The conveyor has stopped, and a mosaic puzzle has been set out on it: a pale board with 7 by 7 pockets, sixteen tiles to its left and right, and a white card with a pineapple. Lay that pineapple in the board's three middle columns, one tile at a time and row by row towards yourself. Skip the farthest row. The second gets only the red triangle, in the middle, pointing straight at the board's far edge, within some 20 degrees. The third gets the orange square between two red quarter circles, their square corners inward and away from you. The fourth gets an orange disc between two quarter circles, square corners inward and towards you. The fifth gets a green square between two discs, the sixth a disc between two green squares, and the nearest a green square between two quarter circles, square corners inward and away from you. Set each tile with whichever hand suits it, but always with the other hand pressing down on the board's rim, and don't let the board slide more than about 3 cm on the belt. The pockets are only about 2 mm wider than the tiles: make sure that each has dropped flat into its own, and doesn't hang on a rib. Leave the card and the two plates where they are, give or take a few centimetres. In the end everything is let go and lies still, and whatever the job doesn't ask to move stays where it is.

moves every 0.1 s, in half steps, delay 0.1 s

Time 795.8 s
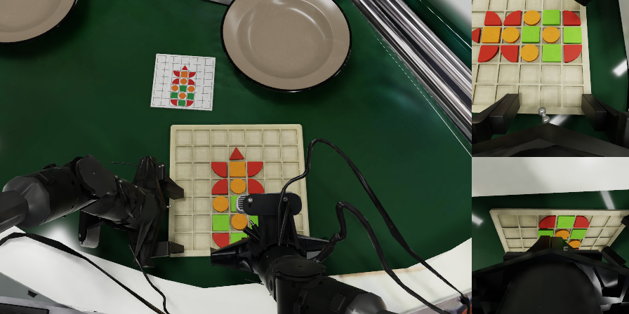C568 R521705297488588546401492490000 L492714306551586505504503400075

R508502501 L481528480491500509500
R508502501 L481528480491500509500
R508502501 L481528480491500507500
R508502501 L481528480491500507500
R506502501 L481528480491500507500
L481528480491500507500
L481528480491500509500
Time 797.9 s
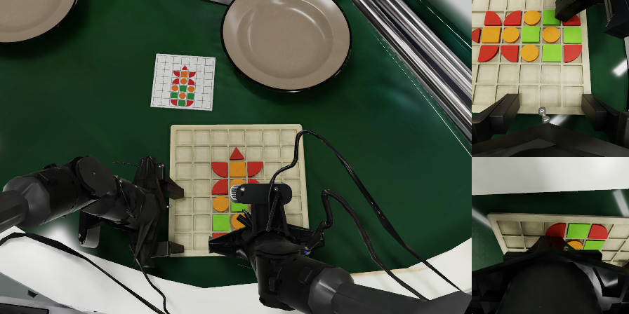C568 R523714302499591542400501495000 L492714306551586505504503400075

R500516498 L481528480491500507500
R502518498497502496500 L481528480491500507500
R502516498 L481528480491500507500
R501516496 L481528480491500507500
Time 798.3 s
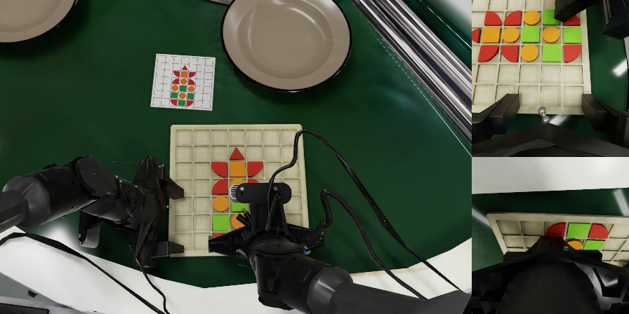C568 R523714302499591542400502495000 L492714306551586505504503400075

R501516496 L481528480491500507500
R501516496 L481528478491500509500
R501516496 L481528478491500509500
R501516496 L481528480491500507500
R501516496 L481528480491500507500
R501516496 L479528481491500507500
R501516496 L481528480491500507500
R501516496 L481528478491500509500
R501516496 L481528478491500509500
R501516496 L481528480491500507500
R501516496 L481528480491500507500
R502502498500500500500 L479528481491500509500
R500488500503500504500 L481528480491500509500
R500486500 L481528480491500507500
R500484500503500506500 L481528480491500507500
R495486511503504506500 L479528481491500509500
R491492521503506506500 L479528481491500509500
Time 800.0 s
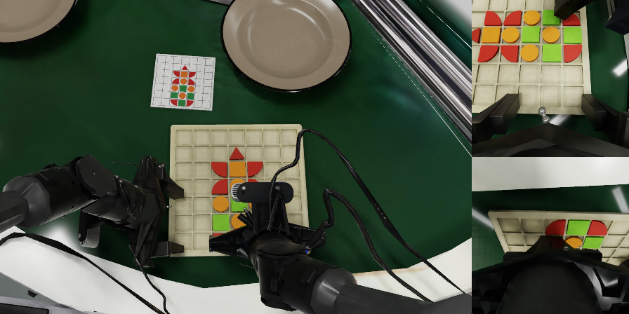C568 R523713302498590543400500495000 L492714306551586505504503400075

R484494532503508506500 L481528480491500507500
R479494537503508508500 L481528480491500507500
R481494527503506506500 L479528481491500509500
R486502516500504502500 L481528480491500507500
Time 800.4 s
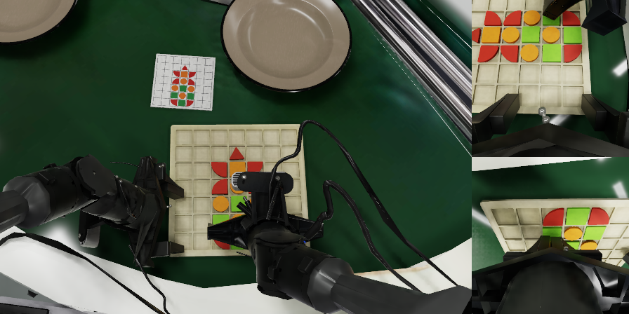C568 R522712306499590544400499499000 L492714306551586505504503400075

R487510508 L481528480489500508500
R493514505498502498500 L481528480491500509500
R496512503 L481528478491500507500
R494508503 L481528480491500507500
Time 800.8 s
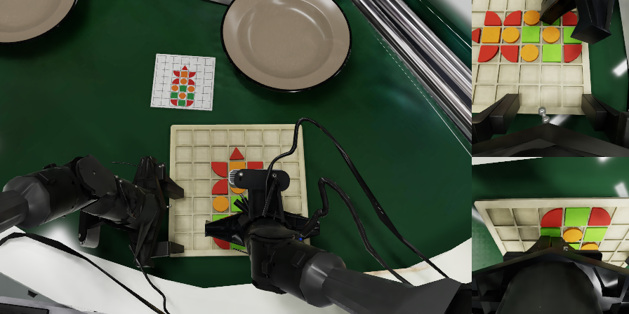C568 R521714307500590543400500499000 L492714306551586505504503400075

R498512500498502498500 L479528481491500509500
R502516498 L481528478491500509500
R501518496496500497500 L481528480491500507500
R501516496 L481528480491500507500
R502516498 L481528480491500509500
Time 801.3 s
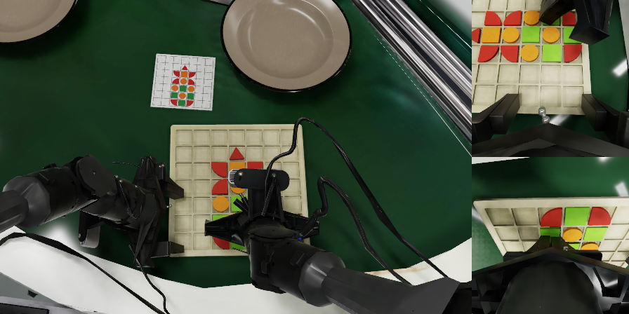C568 R521714307500590543400500500000 L492714306551586505504503400075

R502516498 L479528481491500509500
R502516498 L481528480491500507500
R501516496 L481528480489500508500
R501516496 L479528481491500509500
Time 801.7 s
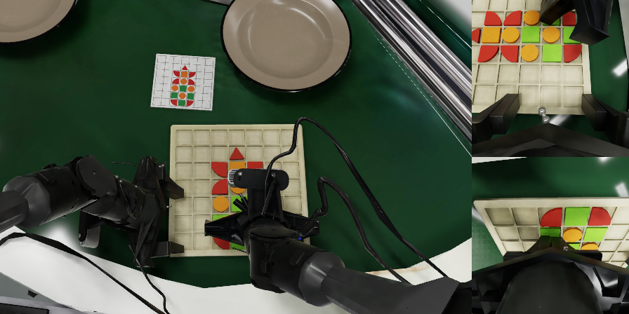C568 R521714307500590543400501499000 L492714306551586505504503400075

R502516498 L481528478491500507500
R501516496 L481528478491500507500
R501516496 L479528481491500509500
R501516496 L481528480491500509500
R501516496 L481528480491500507500
R501516496 L481528480491500507500
R501514496 L479528481491500509500
R502514498 L481528480491500509500
R502514498 L481528480491500507500
R501512496 L481528480491500507500
R501512496 L479528481491500509500
R502514498 L481528480491500509500
R502514498 L481528480491500507500
R501514496 L481528480491500507500
R501512496 L479528481491500509500
R501512496 L481528480491500509500
R502500498500500500500 L481528480491500507500
R500488500503500504500 L481528480491500507500
R500486500 L479528481491500509500
R500482498503500504500 L481528480491500507500
R498484482503496504500 L481528480491500507500
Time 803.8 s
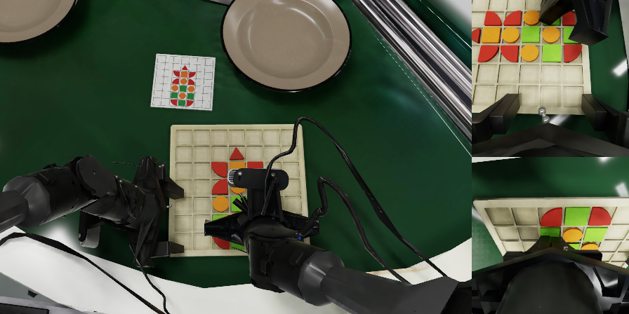C568 R521714307500590543400501499000 L492714306551586505504503400075

R496484472503492506500 L479528481491500509500
R492486467501492506500 L481528478491500509500
R489492479501494504500 L481528480491500507500
R487502490500496502500 L481528480491500507500
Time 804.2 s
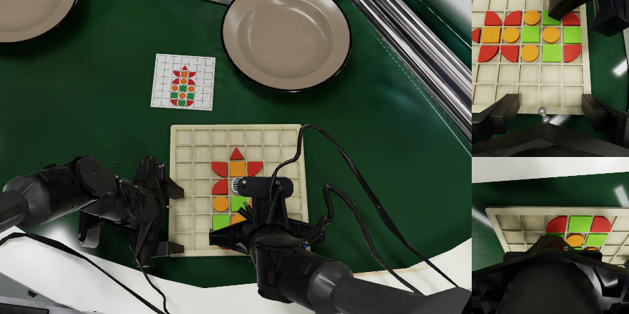C568 R523713304499590543400501497000 L492714306551586505504503400075

R491506493500498500500 L479528481491500507500
R493510493498498498500 L481528480491500509500
R493508495 L481528478491500509500
R497512494 L481528480491500507500
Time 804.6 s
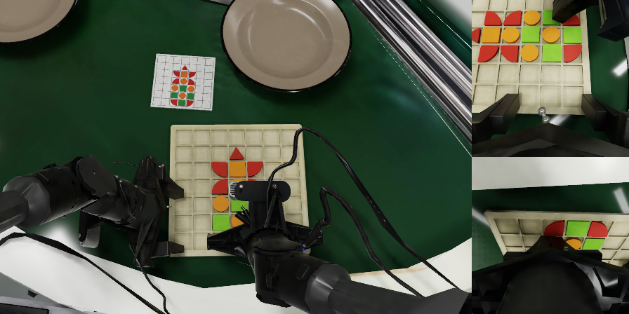C568 R522714303500591542400501496000 L492714306551586505504503400075

R499516492497498496500 L481528480491500507500
R501516490 L479528481491500509500
R501516490 L481528480491500509500
R501516490 L481528480491500507500
R501516490 L481528480491500507500
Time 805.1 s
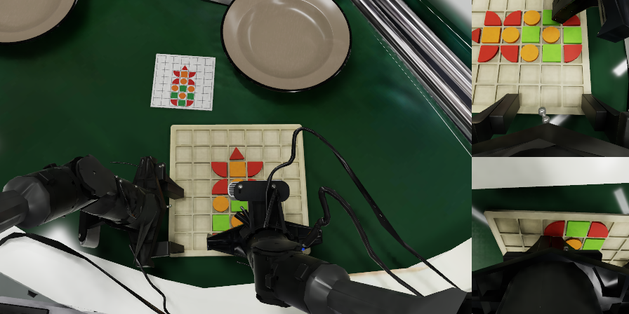C568 R522714303500591542400502495000 L492714306551586505504503400075

R501516490 L479528481491500507500
R501516490 L481528478491500507500
R501516490 L481528478491500509500
R501514490 L481528478491500509500
R501514490 L481528480489500508500
R501516490 L481528480491500507500
R501516490 L481528480491500507500
R501514490 L481528478491500509500
R501514490 L481528478491500509500
R501516490 L481528480491500507500
R495512491 L481528480491500507500
R487510492498498500500 L479528481491500509500
R485510492 L479528481491500509500
R481510492 L481528480491500507500
R481508494498496502500 L481528480491500507500
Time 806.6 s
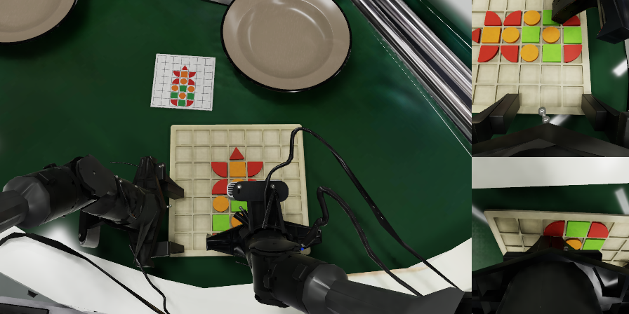C568 R522714303501590543400503495000 L492714306551586505504503400075

R481506494 L479528481491500509500
R492514487496498503500 L481528478491500509500
R501520478494496499500 L481528480491500507500
R501520474494496499500 L481528480491500507500
R500518470494494499500 L479528481491500509500
R498516472494494499500 L481528480491500509500
R497516474496496501500 L481528480491500507500
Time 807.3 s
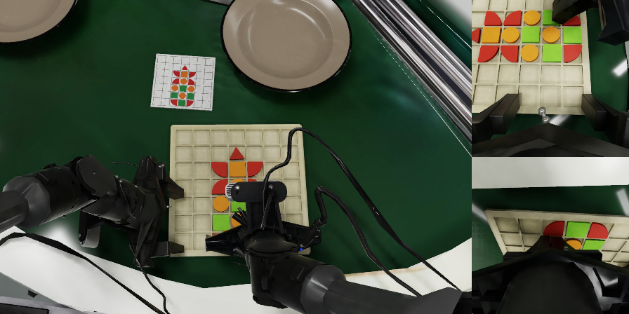C568 R522714303501590543400504494000 L492714306551586505504503400075

R507518479494500499500 L481528480491500507500
R516520482494502499500 L481528480491500509500
R516520482494502499500 L481528480491500509500
R518520482494504499500 L479528481491500507500
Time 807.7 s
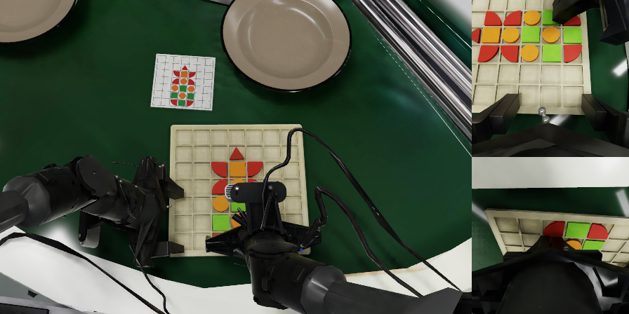C568 R522714303501590543400504494000 L492714306551586505504503400075

R520520481494504497500 L481528480491500507500
R524520481494504497500 L481528480491500509500
R526520480494504497500 L481528478491500509500
R524518481494504497500 L481528480491500507500
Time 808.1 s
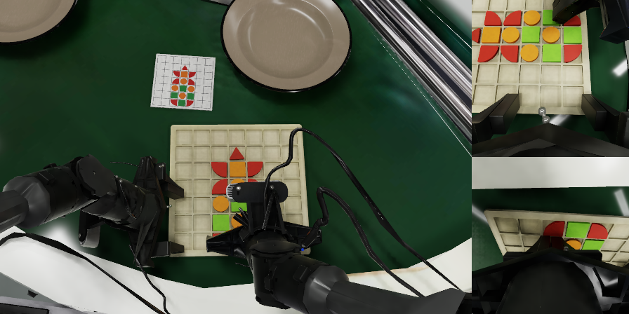C568 R522714303500590543400503493000 L492714306551586505504503400075

R522516483494504497500 L481528480491500507500
R518516482494504497500 L479528481491500509500
R512514482496502497500 L481528480491500507500
R508512483 L481528480491500507500
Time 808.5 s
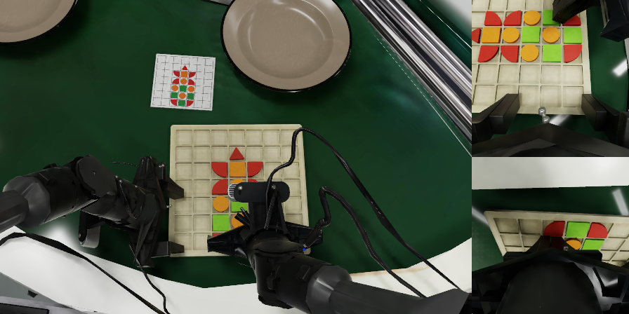C568 R522714303499590543400502494000 L492714306551586505504503400075

R508514483496502497500 L479528481491500509500
R510514483496502497500 L481528478491500509500
R510514485496504497500 L481528480491500507500
R510514485496504497500 L479528481491500507500
R510514485496502497500 L479528481491500509500
R510514485496502497500 L481528478491500509500
R510514485496502497500 L481528478491500507500
R510514485496502497500 L481528480491500507500
R510514485496504497500 L479528481491500509500
R510514485496504497500 L479528481491500509500
R510514485496502497500 L481528480491500507500
R510514485496502497500 L481528480491500507500
R510514485496502497500 L479528481491500509500
R505500493498502500500 L481528480491500509500
R500488500503500504500 L481528480491500507500
R500486498 L481528480491500507500
R499482496503500506500 L479528481491500509500
R483484494503498506500 L481528478491500509500
R469486494503498506500 L481528480491500507500
R465488495503496506500 L479528481491500507500
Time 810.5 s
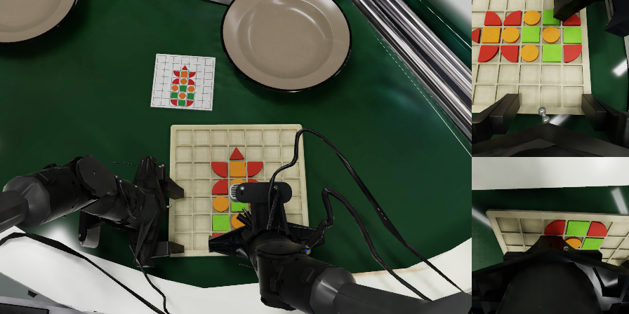C568 R522713302498590543400501493000 L492714306551586505504503400075

R471494498501498504500 L479528481491500509500
R482504500 L481528478491500509500
R490508499498502500500 L481528478491500507500
R492508499498502498500 L481528480491500507500
